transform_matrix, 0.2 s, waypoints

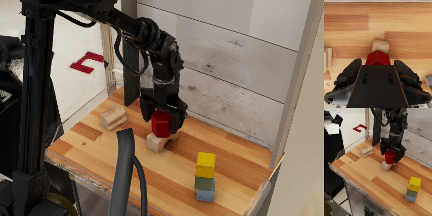R 324 14 60, 0 0 -100, -1 -100 0, 54. Camera -167 -293 585, 64 40 -65, 53 -85 0
matrix: 1.000 -0.006 -0.004 0.324 -0.006 -1.000 0.001 0.014 -0.004 -0.001 -1.000 0.060; gripper: 0.054

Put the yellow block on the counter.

matrix: 1.000 0.013 -0.009 0.319 0.013 -1.000 0.002 0.005 -0.009 -0.002 -1.000 0.088; gripper: 0.056
